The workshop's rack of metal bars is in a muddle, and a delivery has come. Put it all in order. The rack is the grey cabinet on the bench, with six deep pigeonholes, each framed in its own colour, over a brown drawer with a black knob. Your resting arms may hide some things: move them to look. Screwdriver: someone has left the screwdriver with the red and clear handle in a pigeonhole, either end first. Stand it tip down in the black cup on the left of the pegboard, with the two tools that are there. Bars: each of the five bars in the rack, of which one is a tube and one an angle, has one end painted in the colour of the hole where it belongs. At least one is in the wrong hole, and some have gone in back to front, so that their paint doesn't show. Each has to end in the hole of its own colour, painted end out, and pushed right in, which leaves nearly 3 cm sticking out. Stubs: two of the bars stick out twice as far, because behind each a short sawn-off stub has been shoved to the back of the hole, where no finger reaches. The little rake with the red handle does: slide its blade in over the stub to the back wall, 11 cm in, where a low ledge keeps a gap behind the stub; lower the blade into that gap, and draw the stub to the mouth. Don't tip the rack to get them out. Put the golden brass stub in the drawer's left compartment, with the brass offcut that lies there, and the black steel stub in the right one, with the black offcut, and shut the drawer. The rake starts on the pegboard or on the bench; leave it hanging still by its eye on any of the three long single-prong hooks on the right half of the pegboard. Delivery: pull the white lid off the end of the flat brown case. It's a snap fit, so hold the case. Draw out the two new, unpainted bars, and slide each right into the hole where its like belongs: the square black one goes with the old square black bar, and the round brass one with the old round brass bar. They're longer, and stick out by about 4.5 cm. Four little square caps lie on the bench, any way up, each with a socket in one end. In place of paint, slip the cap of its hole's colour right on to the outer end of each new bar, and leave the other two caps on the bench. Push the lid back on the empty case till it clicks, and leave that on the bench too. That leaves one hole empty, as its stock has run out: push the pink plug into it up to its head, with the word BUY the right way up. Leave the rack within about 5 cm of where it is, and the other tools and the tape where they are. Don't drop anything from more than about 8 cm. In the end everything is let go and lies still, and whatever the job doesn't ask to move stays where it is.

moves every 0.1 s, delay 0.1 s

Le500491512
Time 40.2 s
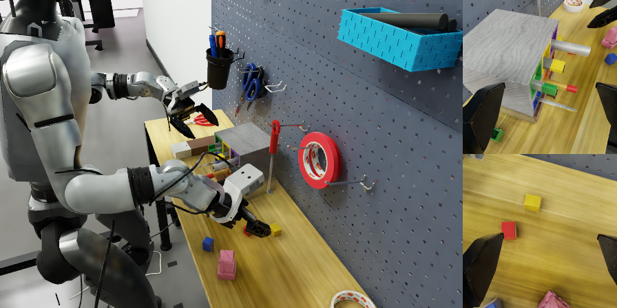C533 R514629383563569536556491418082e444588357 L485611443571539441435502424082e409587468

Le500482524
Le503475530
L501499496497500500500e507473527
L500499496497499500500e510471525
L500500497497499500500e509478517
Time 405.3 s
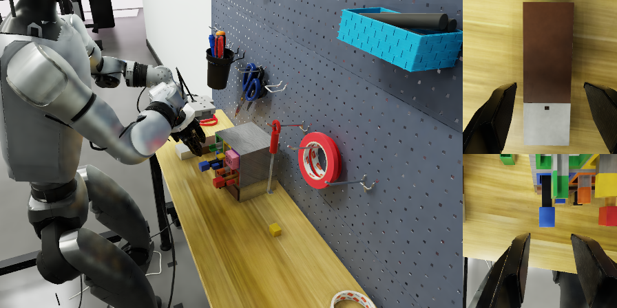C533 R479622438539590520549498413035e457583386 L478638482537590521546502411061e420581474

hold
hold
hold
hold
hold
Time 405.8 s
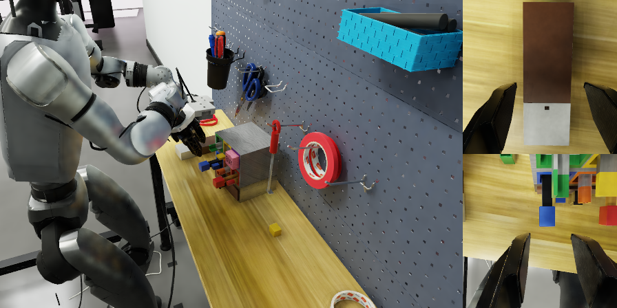C533 R479622438538590519549498413035e457583386 L478638482537590521546502411061e420581474

done
